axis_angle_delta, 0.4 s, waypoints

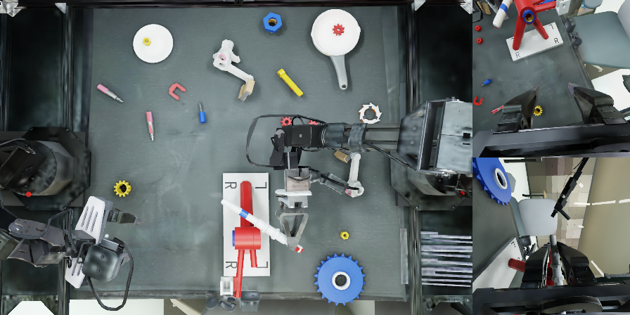R -155 -108 152, -100 -5 -1, -2 0 100, 14. L -144 213 167, -16 -55 -82, -96 28 0, 62. Camera -21 -3 832, 6 1 -100, 0 -100 -1

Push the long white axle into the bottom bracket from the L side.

right position: -0.2 0.3 0.0; rotation: 0.24 0.16 0.96 0.2; gripper: 0.0
left position: 0.0 0.0 0.0; rotation: -0.16 -0.48 -0.86 0.1
